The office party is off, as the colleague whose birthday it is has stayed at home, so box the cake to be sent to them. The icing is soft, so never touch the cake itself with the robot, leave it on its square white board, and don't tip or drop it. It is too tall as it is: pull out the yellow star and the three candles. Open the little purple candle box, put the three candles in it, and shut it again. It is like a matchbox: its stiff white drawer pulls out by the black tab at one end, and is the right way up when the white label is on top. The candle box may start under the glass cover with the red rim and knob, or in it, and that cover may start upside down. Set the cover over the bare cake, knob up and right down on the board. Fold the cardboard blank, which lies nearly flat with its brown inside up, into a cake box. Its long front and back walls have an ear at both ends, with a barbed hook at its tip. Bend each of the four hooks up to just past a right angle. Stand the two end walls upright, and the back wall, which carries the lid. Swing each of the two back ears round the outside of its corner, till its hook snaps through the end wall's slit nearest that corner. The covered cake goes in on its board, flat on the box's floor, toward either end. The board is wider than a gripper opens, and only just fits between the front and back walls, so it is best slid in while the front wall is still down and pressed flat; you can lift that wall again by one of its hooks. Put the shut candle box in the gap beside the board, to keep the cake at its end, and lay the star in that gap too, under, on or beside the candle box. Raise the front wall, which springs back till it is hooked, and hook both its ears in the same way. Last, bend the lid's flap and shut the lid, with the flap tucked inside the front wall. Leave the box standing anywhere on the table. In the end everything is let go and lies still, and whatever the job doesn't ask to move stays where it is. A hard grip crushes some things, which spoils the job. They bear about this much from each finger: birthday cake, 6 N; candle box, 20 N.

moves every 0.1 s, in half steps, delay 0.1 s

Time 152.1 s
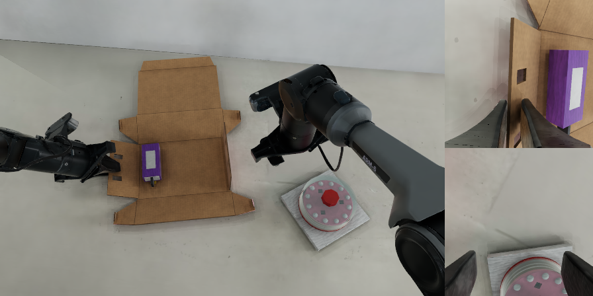C559 R534654339510598515590484541070 L441672340556579525580440508010

R574508481492476499507
R553506485494482499500
R525506492491444493500 L502496500501502506491
R501504494491404489500 L504490500499502510491
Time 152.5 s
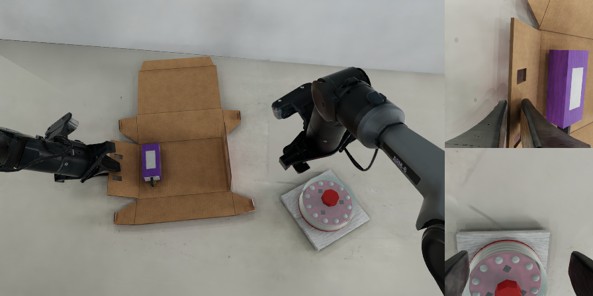C559 R544654337511599513584484552079 L441672340556579525580440509010

R493502495488370483500 L508484501499500512491
R495502494488360481500 L510482501499502514492
R496502496488358481500 L510482503499502514492
R496502496488356481500 L512482503499502514493
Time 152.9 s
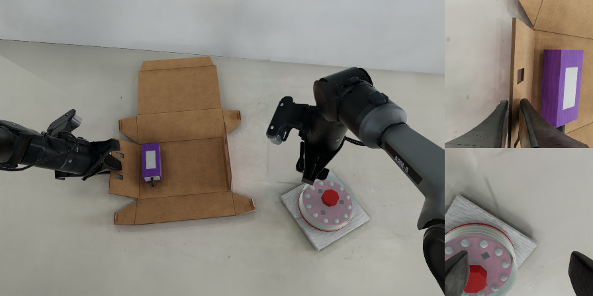C559 R544654337510599514531484594079 L442669340552582524583445509007

R525508490489394487513 L510486503499500512494
R555514485489434491513 L510488503501500512495
R576518480489464495507 L508488501501502510496
R553514485492482499500 L506492501501502508497
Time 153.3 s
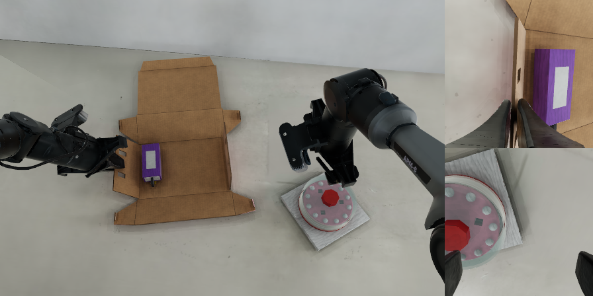C559 R549655337509599512475490596091 L445667340547585523586450509004

R551520483492482499500 L506492501499502508497
R554528481492480499500 L508490503499502510497
R568536479492476499500 L512490503499502512497
R547526483494484499500 L508492501501502510497
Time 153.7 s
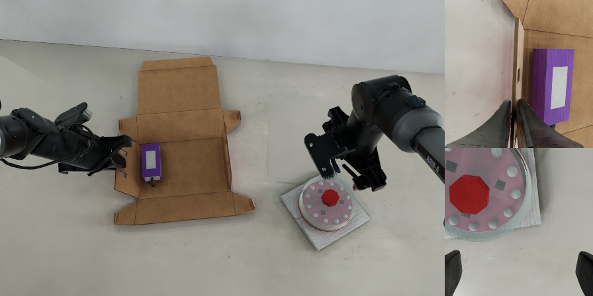C559 R560658335510599509465495593091 L446667340543587523588454509004

R537540486494484499500 L510490501500500516497
R531554487492482499500 L510490501498502522497
R535564487492480499500 L512490503498502524497
R527558487490484499500 L508492501498502520497
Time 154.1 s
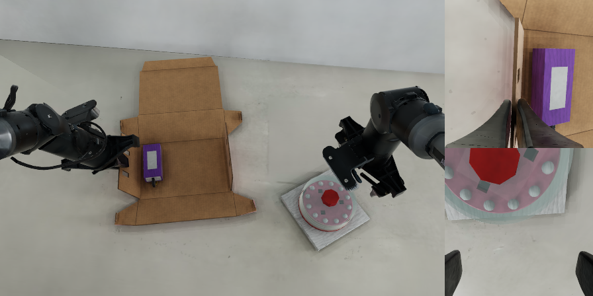C559 R567663333510599508456497590091 L447666340535591521592462509004

R513556489492490499500 L510492501499500526497
R503552492494494499500 L512492501497500532497
R499544492 L510494501497500528497
R499542492 L508496501497500526497
